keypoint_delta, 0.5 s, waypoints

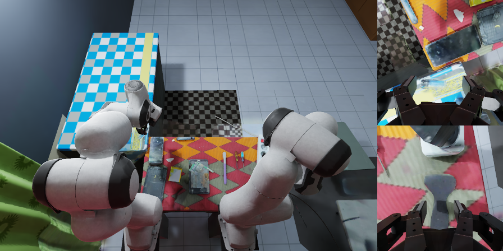R 393 1115 299, 0 100 0, 96 0 -27, 42. L -194 963 530, 2 100 0, -40 1 -91, 69. Camera 1156, 1 87 49, 100 -1 0

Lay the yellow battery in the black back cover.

R500500500504500499496500501 L583612548442494550494498502
